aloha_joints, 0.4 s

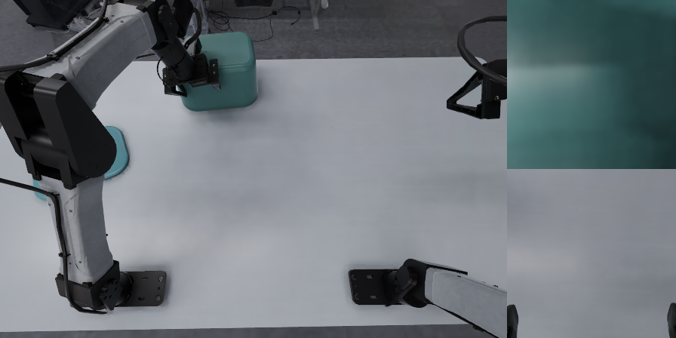R joints -12 77 97 -84 -6 -12, 273 -346 311, 46 2 -89, 4 -100 0, 98. L joints -16 134 125 -66 7 -21, 494 151 101, 22 -18 -96, 5 -98 20, 97. Camera 53 7 574, 39 0 -92, -1 -100 0
[-0.277, 2.347, 2.183, -1.147, 0.115, -0.360, 0.99, -0.204, 1.338, 1.699, -1.463, -0.111, -0.217, 1.00]

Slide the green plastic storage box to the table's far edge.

[-0.254, 2.422, 2.290, -1.140, 0.123, -0.320, 1.00, -0.204, 1.338, 1.699, -1.463, -0.111, -0.217, 1.00]
